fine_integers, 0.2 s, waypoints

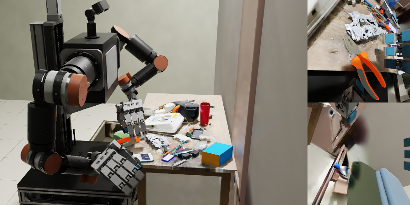R 278 -479 112, 75 1 -66, -2 100 -1, 141, tips -101 -35 149, -163 -200 128, -135 -219 124, -106 -237 123. L 170 27 53, 18 -5 -98, 64 -75 15, 73, tips -104 55 141, -118 145 144, -89 160 142, -58 170 138. Camera 477 -1714 864, -10 93 -34, 99 10 0
27828,-47912,11241,-240,22923,-24,14112,-10089,-3480,14928,-16333,-19976,12750,-13515,-21949,12423,-10556,-23728,12256,17015,2748,5339,28359,10577,2260,7346,-10353,5499,14112,-11764,14455,14358,-8950,15991,14197,-5849,16967,13781

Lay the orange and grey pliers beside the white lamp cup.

27836,-47895,11238,-229,22915,-24,14080,-10132,-3469,14929,-16299,-19933,12782,-13531,-21971,12407,-10530,-23691,12282,17042,2758,5185,28381,10586,2401,7794,-10364,5510,14107,-11717,14382,14350,-8902,15910,14187,-5847,16964,13780
